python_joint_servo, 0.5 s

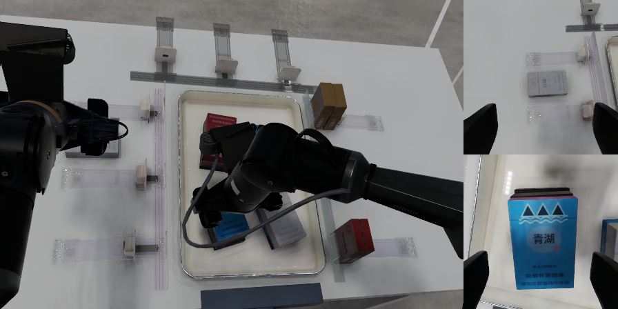R joints 61 116 -88 -5 64 47, 224 47 87, 8 2 -100, 25 -97 0, 77. L joints -3 58 -52 -1 48 0, 278 283 258, 63 -3 -77, -4 -100 0, 72. Camera -8 199 719, 45 -23 -87, -9 -97 21
right.servo_j([1.065, 2.026, -1.536, -0.089, 1.110, 0.819])
right.gripper.move(0.077)
left.servo_j([-0.052, 1.013, -0.913, -0.015, 0.845, 0.005])
left.gripper.move(0.072)

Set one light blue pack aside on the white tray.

right.servo_j([1.059, 2.037, -1.467, -0.101, 1.026, 0.817])
left.servo_j([-0.049, 1.012, -0.912, -0.014, 0.845, 0.005])
left.gripper.move(0.071)
